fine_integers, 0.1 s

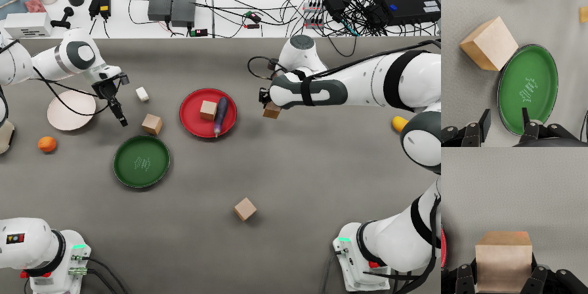R 514 -244 120, 0 5 -100, -23 -97 -5, 59. L 468 347 99, -59 -32 -74, -66 -34 68, 44. Camera -55 -1 1053, 39 -3 -92, -3 -100 2
51447,-24352,11977,-30746,3520,127,5929,46827,34698,9874,21024,-12723,-4792,4404

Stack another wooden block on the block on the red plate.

52982,-16287,13299,-31138,3943,-67,1949,45421,35757,6972,21171,-12256,-4856,4376
